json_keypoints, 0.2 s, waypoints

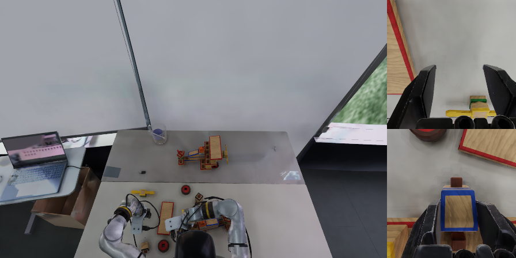R 197 57 68, -4 25 -97, 98 20 1, 31. L 267 248 58, 13 -1 -99, 8 100 0, 45. Camera -67 -1 1086, 65 -1 -76, -3 -100 -2
{"right": {"points": [202.6, 27.5, 183.8, 172.4, 52.1, 67.4, 222.3, 62.1, 67.7]}, "left": {"points": [250.6, 249.4, 176.7, 269.4, 280.2, 57.7, 263.9, 215.0, 58.0]}}

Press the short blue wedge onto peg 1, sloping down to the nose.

{"right": {"points": [203.9, 29.1, 186.7, 189.7, 57.1, 70.4, 209.3, 61.0, 70.7]}, "left": {"points": [251.1, 249.6, 176.7, 269.4, 280.3, 57.5, 263.9, 214.9, 57.9]}}
